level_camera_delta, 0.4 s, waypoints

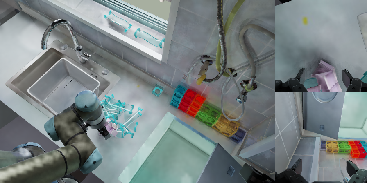R 316 527 40, 30 87 38, -82 3 57, 88. L -170 914 290, 0 100 0, -61 0 79, 75. Camera 1156, 0 88 47, 100 0 0

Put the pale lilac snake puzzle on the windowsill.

L500520500500500500499
